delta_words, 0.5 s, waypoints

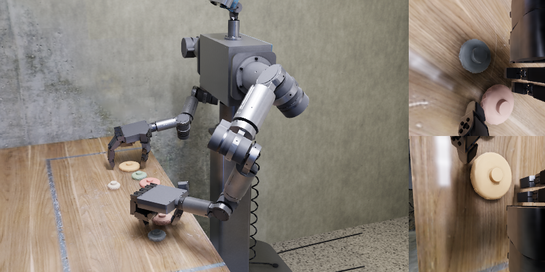R -323 843 1994, 5 100 -2, 89 -6 -45, 104, tips -104 -24 158, -170 -136 148, -146 -156 150, -51 -80 42, -35 -101 41. L -147 850 1471, 2 99 10, -99 4 -16, 68, tips -106 43 150, -142 125 144, -109 133 147, -47 84 40, -29 104 40. Base. Head 0 60. Camera 878, 0 34 94, 100 0 0

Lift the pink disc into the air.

R left 2 up 64 away 1 cw 1 close 19t499494498i515513503m515514503r500500499l500500500 L left 3 up 65 tipaway 0 close 5t500499500i500500500m500500500r500500499l500500500 B500500500 E500500
